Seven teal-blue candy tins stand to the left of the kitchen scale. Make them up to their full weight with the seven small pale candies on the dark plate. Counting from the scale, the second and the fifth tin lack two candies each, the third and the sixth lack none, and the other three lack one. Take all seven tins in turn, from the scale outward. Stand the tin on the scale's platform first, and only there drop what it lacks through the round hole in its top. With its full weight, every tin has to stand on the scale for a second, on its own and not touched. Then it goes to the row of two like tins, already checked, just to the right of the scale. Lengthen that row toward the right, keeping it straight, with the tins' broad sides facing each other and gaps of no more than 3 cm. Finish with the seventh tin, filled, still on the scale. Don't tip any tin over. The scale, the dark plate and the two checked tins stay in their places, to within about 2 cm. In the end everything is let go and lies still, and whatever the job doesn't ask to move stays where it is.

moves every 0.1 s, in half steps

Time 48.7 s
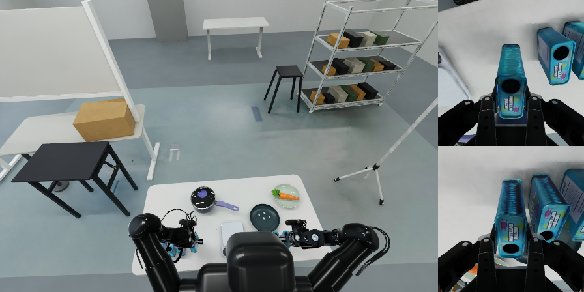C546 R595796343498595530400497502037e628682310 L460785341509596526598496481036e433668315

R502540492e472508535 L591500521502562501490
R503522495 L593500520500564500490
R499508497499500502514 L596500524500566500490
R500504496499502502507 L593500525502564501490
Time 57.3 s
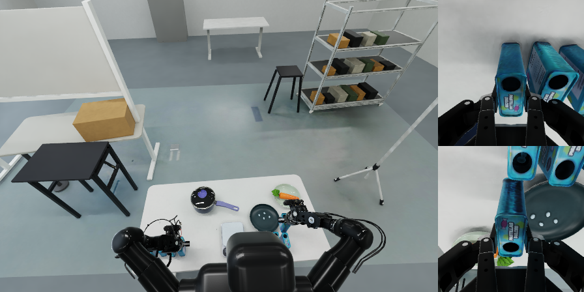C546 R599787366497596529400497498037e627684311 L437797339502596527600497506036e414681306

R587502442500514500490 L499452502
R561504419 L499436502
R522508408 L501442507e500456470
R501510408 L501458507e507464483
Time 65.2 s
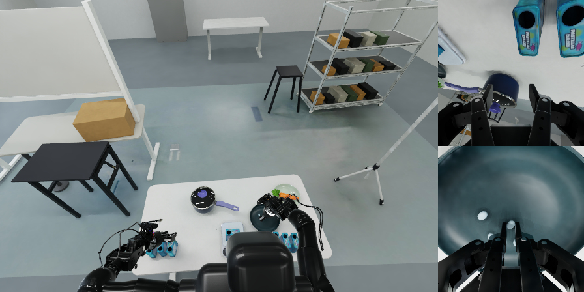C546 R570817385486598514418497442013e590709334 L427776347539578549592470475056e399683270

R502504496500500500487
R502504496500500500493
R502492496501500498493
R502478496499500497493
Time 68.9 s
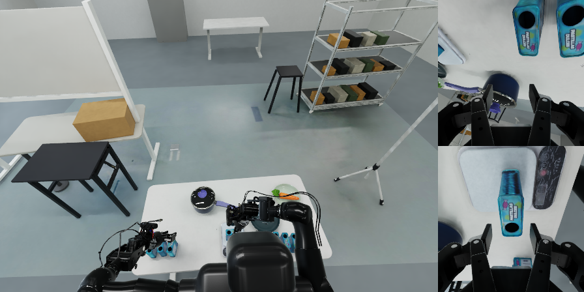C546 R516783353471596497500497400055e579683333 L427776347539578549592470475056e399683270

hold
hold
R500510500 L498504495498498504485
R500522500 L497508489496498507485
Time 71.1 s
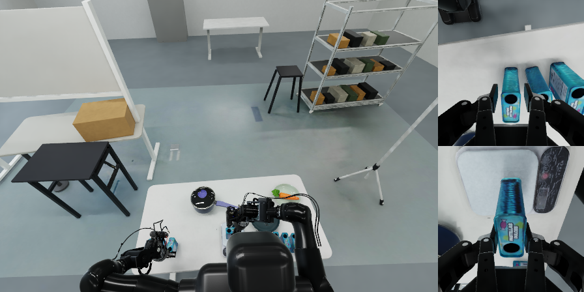C546 R516786353471596497501497400037e580687334 L423791323504599516600497495041e400682277

hold
hold
hold
R513500509500510500490 L502508501
R527502517500520500490 L502518501
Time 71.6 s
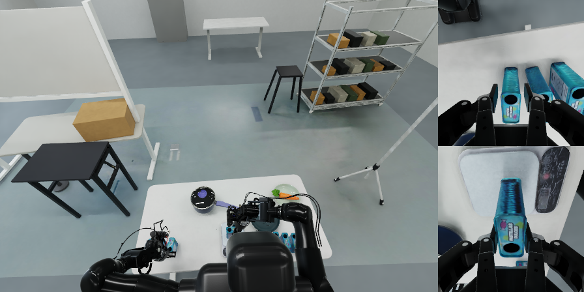C546 R517786354471596499496498400037e582687334 L423792323504599516600497495041e401682279

R558504531498538499490 L501528512502502501500
R580504541498552499490 L502534522504502500500
R598504550500562500490 L504530539507500499500
R599506548499564502490 L505524550510500498500
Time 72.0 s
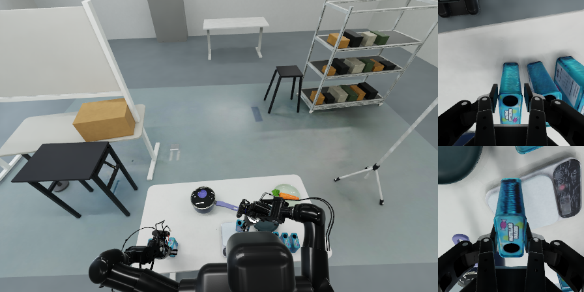C546 R532786362472596508463497407037e594689333 L423797328504598520600497495041e402683286

R605506540500560500490 L505514550512502499500
R606504531500556500490e561490476 L505510541509502500500
R607502516500550500490e562484469 L505504530
R615500509501546498490 L504502518503500499500
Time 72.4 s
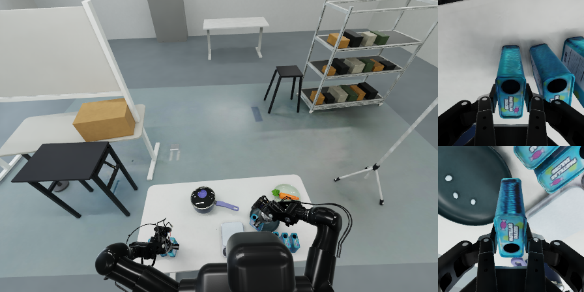C546 R557787368479596520426497433037e609688327 L424799338505596526600497494041e404685293

R614500502500546500490 L502500508503500499460
R615502500500548500490 L501500503501500498460
R614502499500546500490 L501500503500500500465
R615500500500546500490 L499498502500498500465
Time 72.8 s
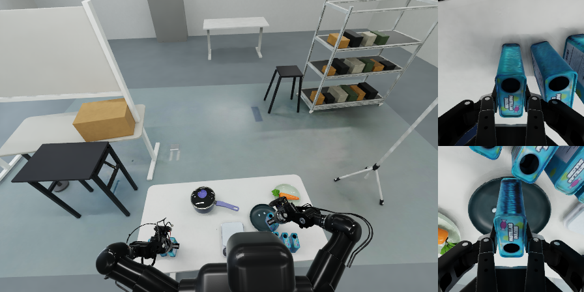C546 R581787368486596526408497462037e621686318 L424799338505596527600496494036e404685292

R615500500500546500490 L500486500500498500465
R615502500500546500490 L500474500
R616502496500544500490 L500452504
R616502494500540500490 L500434504
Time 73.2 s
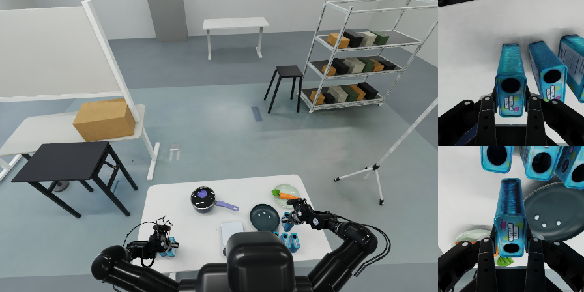C546 R604787368495596529400497493037e630686308 L424793337505597525600497494036e403683288

R611502480500526500490 L500442509
R604502467498514499490 L502456510
R574504437498508499490 L502478505
R548504419 L502490505
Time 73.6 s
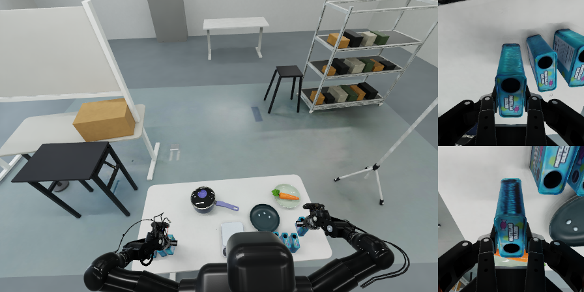C546 R622787359498596529400498502037e636685297 L423786338505596526600497494036e402681282

R516510406 L501496503
R502514411
R494514435
R494512460
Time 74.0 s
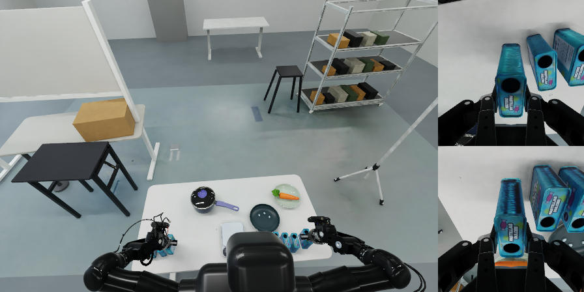C546 R622790344498596529400497502037e640685285 L424786338505596527600496495036e402681282

R497506485
R499504493
hold
hold
R501514498 L519500503500508500490
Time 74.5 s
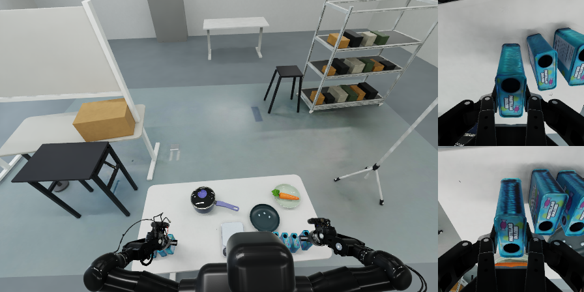C546 R622790342498596529400497502037e640685284 L424785338505596527600496495036e402681282

R501526498 L536500505500516500490
R500542496 L572500513500534500490
R501552498 L600502517500546500490
R500540496 L618502517500552500490
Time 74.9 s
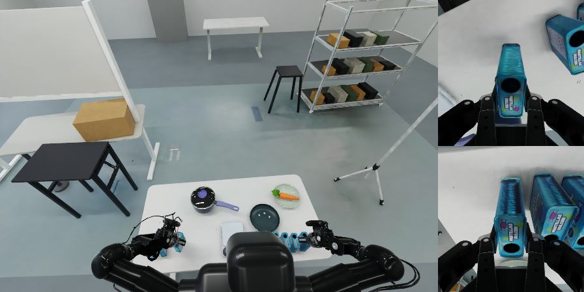C546 R622798343498596530400497503037e639687290 L439785342511596525595497470036e406680292

R502522496 L623502516500556500490
R501510498500500500514 L627502518498558499490
R501504498500500500507 L623504516497556501490
R501500498500500500505 L619504518499556502490
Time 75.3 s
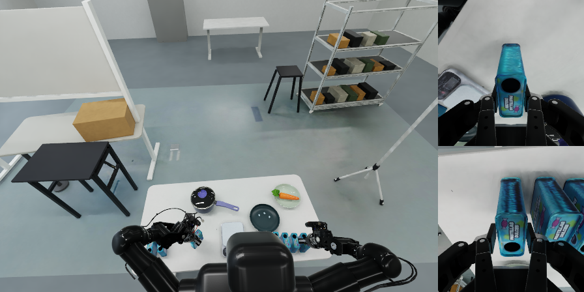C546 R622800342498596529400497503044e639687291 L465785346520596518576496435036e417680309

L622504517500556500490e571516572
R501478503 L622502517500554500490e576518565
R499456506 L621504515499554502490
R499442515 L623506516499556502490
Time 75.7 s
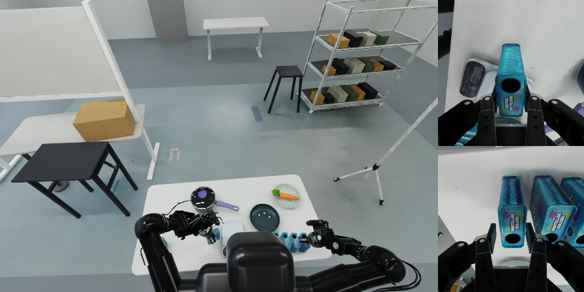C546 R622795342498596528400497502044e639686289 L490785350526596509544496410036e433682322

R499442515 L624504518500556500490
R486466526500498500500 L614508515500550500490
R472490535 L603512514500544500490
R443502560498490499500 L577518509500532500490
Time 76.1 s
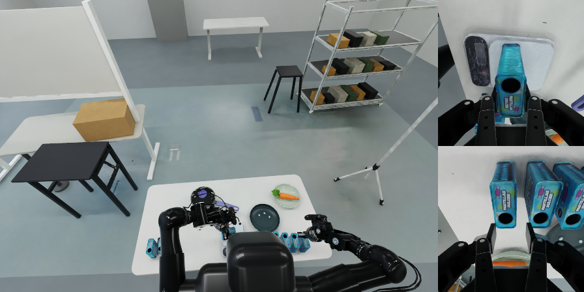C546 R618790348497596527400497501044e638685291 L512786354528596500512496401036e451685329

R423504581496488500500 L552524505500522500490
R408508596496486500500 L525522500500512500490
R407514598495484497500 L510516498
R407532593494484499481 L503508499499502502521
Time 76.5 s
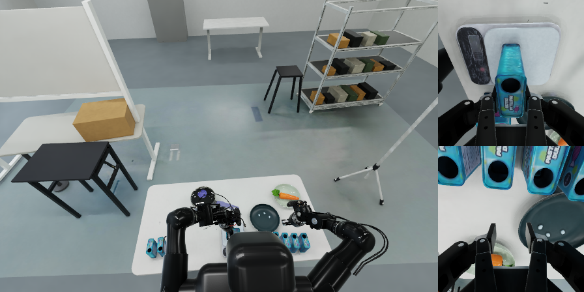C546 R602791365495597524400497493044e628687311 L517790354528596498505496400036e458688330

R412548589494486499481 L500504500500500500521e493514501
R419560579494488499489 L500502500500500500517e488514501
R419562575496488500500 L497504496
R442548553496492498500 L496490498
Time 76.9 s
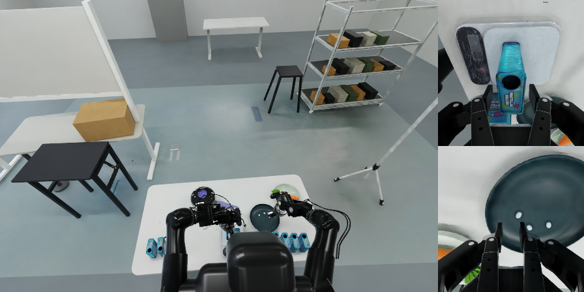C546 R584803383493598519401497483026e608699329 L517790354528596498504496400056e456689330

R461532536 L493476501
R484516517 L475458500501494498500
R495506504 L460446499499488497500
L423456500499470493500
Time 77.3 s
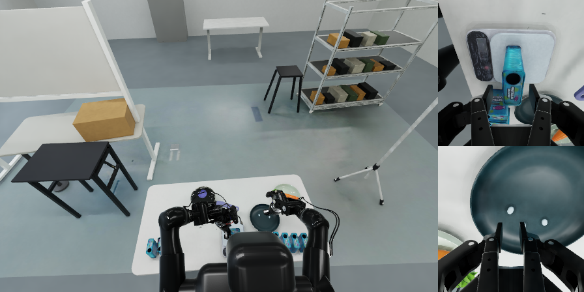C546 R581806387494598519402497483026e602703332 L511781353529596499512495401056e448684327

L397472497499456486500
L372486493497448485500
L366492492498444483500
L364494491496442482500
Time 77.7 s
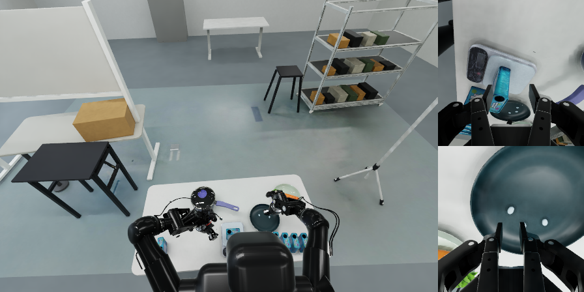C546 R581806387494598519402497483026e602703332 L486778352539592510546490412056e422682314

Re489492503 L362496490496440482500
Re488490505 L363496493500440482500
R502496505 L362496490500442482500
L362494490501442480500
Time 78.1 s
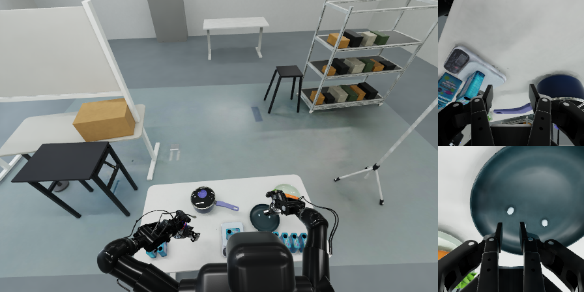C546 R581806387494598519402497483026e601702332 L459777350544586527576481437056e405683292

L363494488501442480500
L366496488502444483500
L370498490504448484500
L403500491502462488500
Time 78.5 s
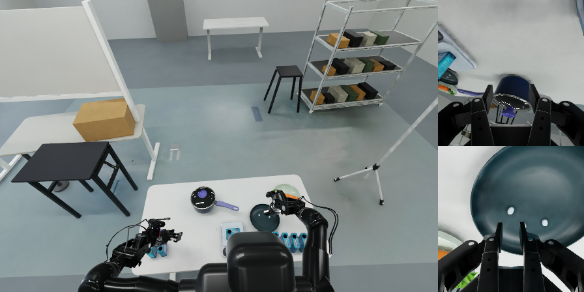C546 R581806387494598519402497483026e601702332 L434776348542579545590471468056e399683274

L432502491501474494500
L469500495501490498500
L487502495
hold
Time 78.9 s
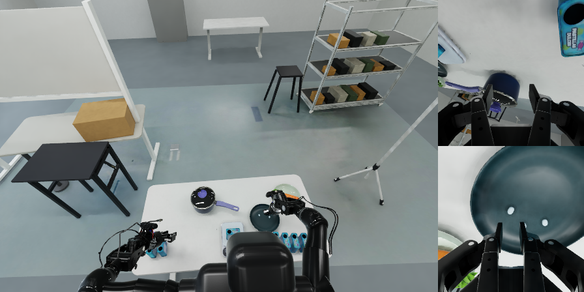C546 R581806387494598519402497483026e600702332 L428776348539578549592469475056e399683270

hold
hold
hold
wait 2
R500508500
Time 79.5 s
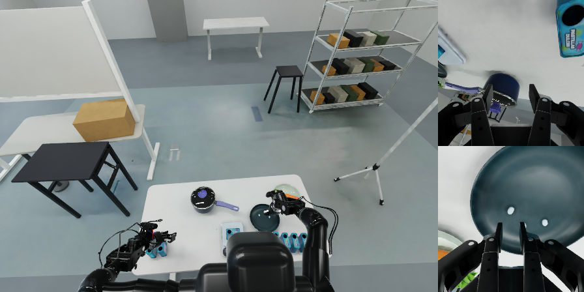C546 R581806387494598519402497483026e600703332 L427776347539578549592469475056e399683270

R500516500
R500534496
R501546494498498499500
R502546492
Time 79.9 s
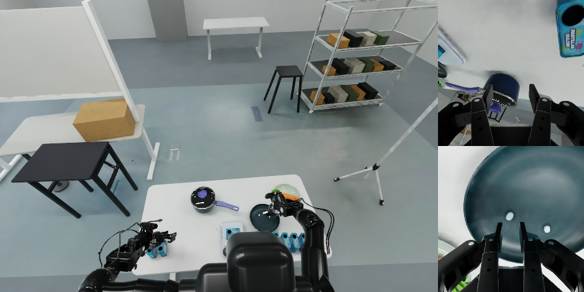C546 R580812387494598519402497482026e598707332 L427776347539578549592469475056e399683270

R503540495
R502526496
R502516496
R504508497498500499474
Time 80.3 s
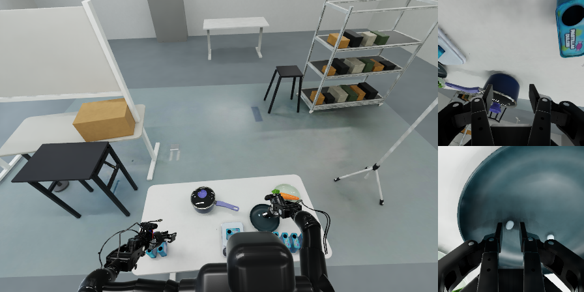C546 R580816387494598519402497482020e596711332 L427776347539578549592469475056e399683270

R502506496498500499474
R502504496498500499487
R503504495498500499492
R501492494500500500492
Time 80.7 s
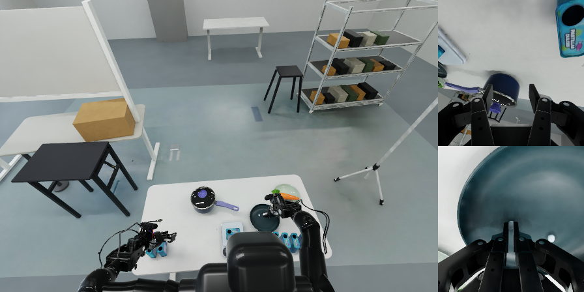C546 R580816387494598518402497482009e596710332 L427776347539578549592469475056e399683270

R499478493500498500492
R478448486502486501492
R458428477502476501492
R429424460504458502492e510418498
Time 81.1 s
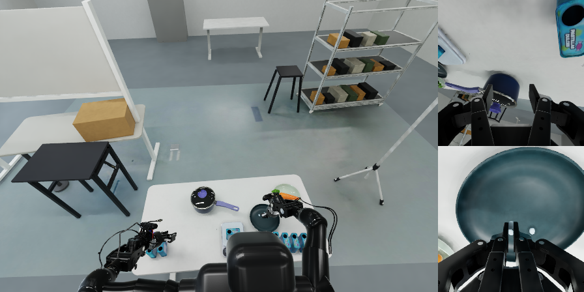C546 R574806383491598518405497469009e600700332 L427776347539578549592469475056e399683270

R408430447507444504492e502422496
R397438434504438505492
R393442432504436505492
R391444433506436506492
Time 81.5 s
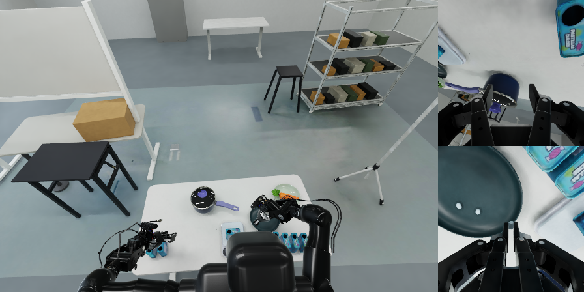C546 R553794370481597516428497430009e598687332 L427776347539578549592469475056e399683270

R387446431506436506492
R392452436503438506492
R393456441502440505492
R403474457503452504492
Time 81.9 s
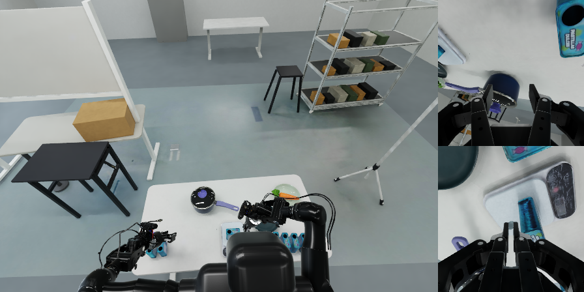C546 R531785358472596507465497406009e590682332 L427776347539578549592469475056e399683270

R408488469502460505492e448510509
R417498481502466505492e450520509
R423504486501472503492
R444506491499480502492
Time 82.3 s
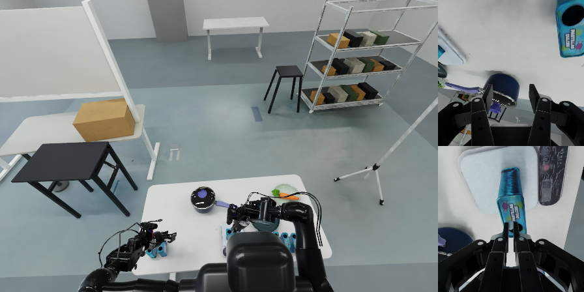C546 R514784354468595501488497401009e579684333 L427776347539578549592469475056e399683270

R461504493499486502492
R483502498
R494502499e503510504
Re508508502
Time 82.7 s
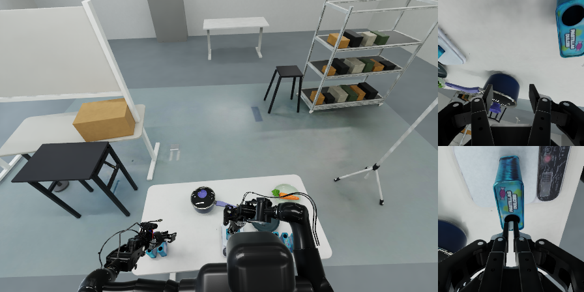C546 R511785354468595499493497400009e576685334 L427776347539578549592469475056e399683270

hold
hold
hold
R502500501500502500516
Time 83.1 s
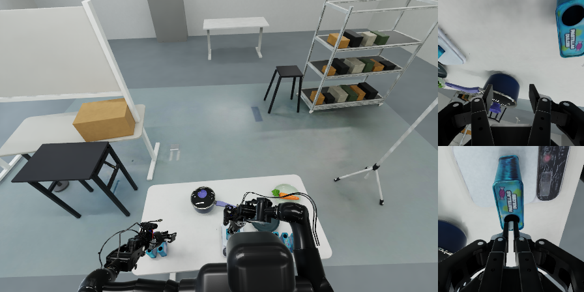C546 R511785354467595500492497400010e576686334 L427776347539578549592469475056e399683270

R500500500500502500516
R499500497500500500512
R499500497
R520498501500504500500
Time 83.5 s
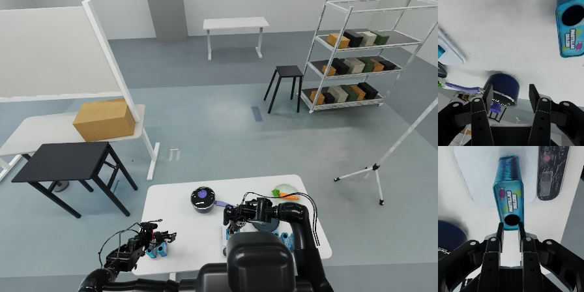C546 R511784354467595500492497400023e578686334 L427776347539578549592469475056e399683270

R536496505500506500500e538502500
R571496515501516498500e564498498
R597498522499522497500
R605512540497528496500
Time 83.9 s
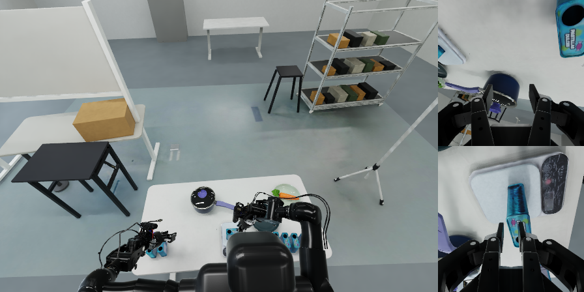C546 R524784356469595503482497402023e588685333 L427776347539578549592469475056e399683270

R600526555499532497500
R590544568499536497500
R583554578499540497500
R581558582497540496500
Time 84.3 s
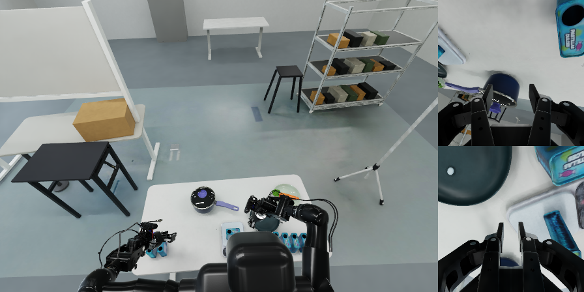C546 R543792370472596510458497409023e597690333 L427776347539578549592469475056e399683270

R581558582498538495500
R576554579500538496500
R571552574499536497500
R555538554496526498500
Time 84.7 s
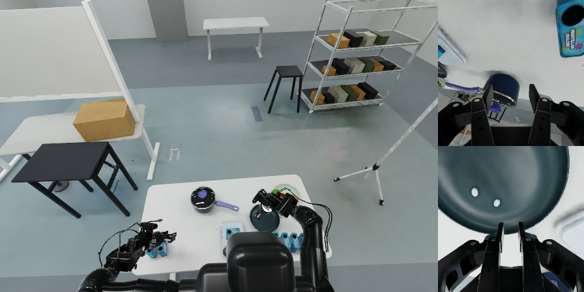C546 R560803387478596515434497425023e595701334 L427776347539578549592469475056e399683270

R538526536499518497500
R516512517501508498500
R504504505
hold
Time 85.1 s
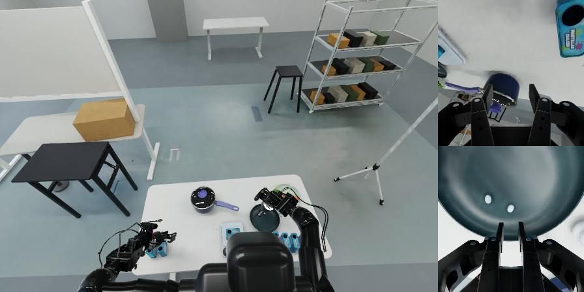C546 R564806391480597516430497429023e593705334 L427776347539578549592469475056e399683270

hold
hold
hold
R500508500
R500516500
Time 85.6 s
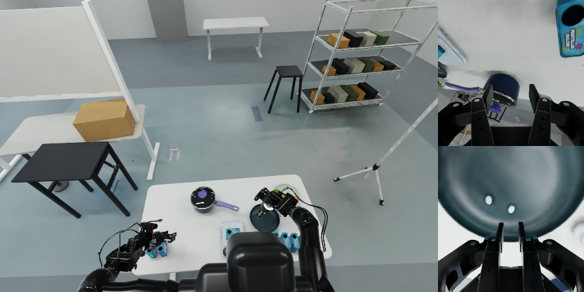C546 R564807391480597516430497429023e592706334 L427776347539578549592469475056e399683270

R500532500
R500542500
R499542497
R498536499
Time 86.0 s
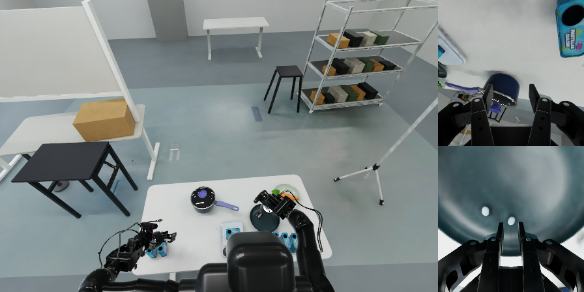C546 R564814391480597516430497429023e590712334 L427776347539578549592469475056e399683270

R500524500
R500514500
R499504502500500500477
R497502501500500500477
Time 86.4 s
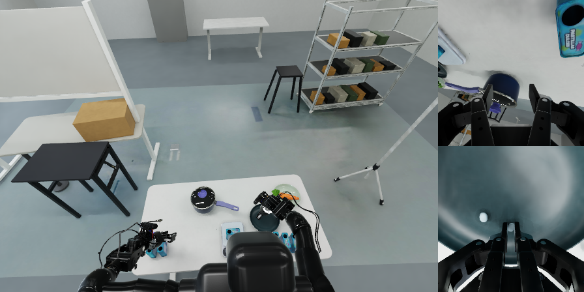C546 R564817391480597516430497429010e588715333 L427776347539578549592469475056e399683270

R500500500500500500488
R500500500500500500492
R500488500500500500492
R500474500500500500492
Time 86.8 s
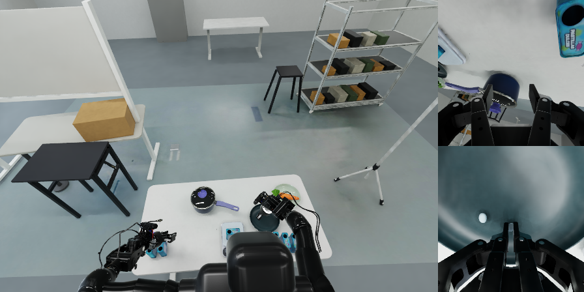C546 R564816390480597516430497429009e589713333 L427776347539578549592469475056e399683270

R485448490502494501492
R472430476501486503492
R449422455502476505492
R435424438504470505492
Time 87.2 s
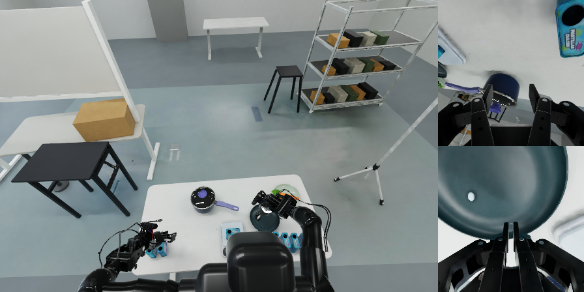C546 R557803383478596514439497421009e595701334 L427776347539578549592469475056e399683270

R422430425503464504492
R421434424503462504492
R420438421502462505492e506458494
R420440421502462505492e498464495
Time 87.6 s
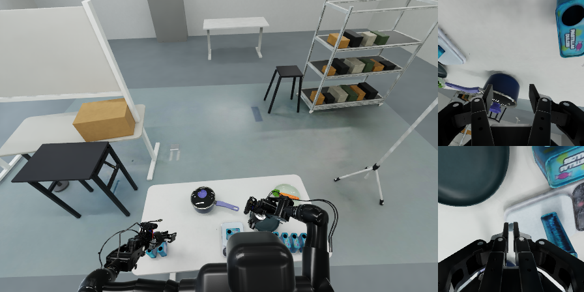C546 R541791366472596508463497407009e596690333 L427776347539578549592469475056e399683270

R420448433502466505492
R422458443503468504492
R422476459501474503492
R421492474501480503492
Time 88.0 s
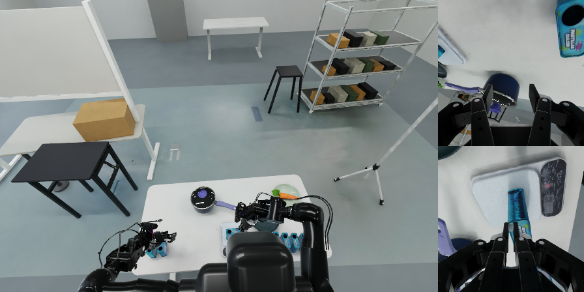C546 R525784356468595502482496402009e590686333 L427776347539578549592469475056e399683270

R425500487502484501492
R427502488502486501492
R447500492502490501492
R464500495500492500492
